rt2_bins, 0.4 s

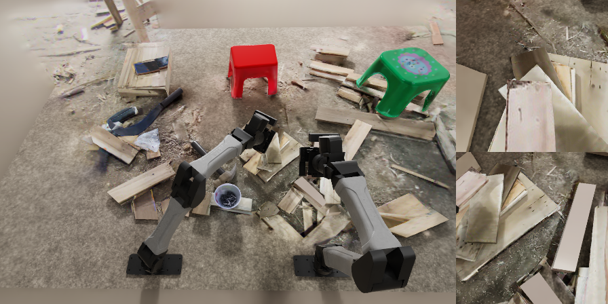R 298 -273 177, 65 2 -76, 2 -100 -2, 74. L 469 -102 97, 59 -42 -69, -58 -82 1, 48. Camera -154 13 986, 55 2 -83, 1 -100 -2

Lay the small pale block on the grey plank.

0 128 128 128 128 128 128 0 126 117 122 128 128 119 137
